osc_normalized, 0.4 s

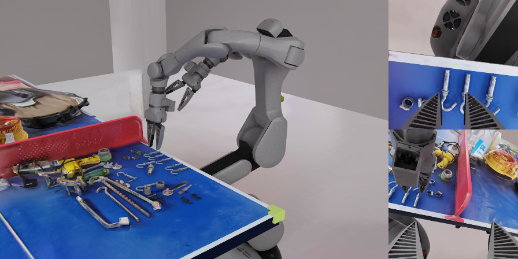R 367 -254 196, 75 4 -66, 34 -87 34, 119. L 498 -91 53, 12 4 -99, -45 89 -1, 40. Camera 957 1689 795, -32 -88 -34, -94 34 0

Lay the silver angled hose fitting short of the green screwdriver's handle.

[0.000, 0.000, 0.000, 0.000, 0.000, 0.000, -0.98, 0.167, 0.506, -0.012, -0.406, 0.410, 0.725, 0.32]
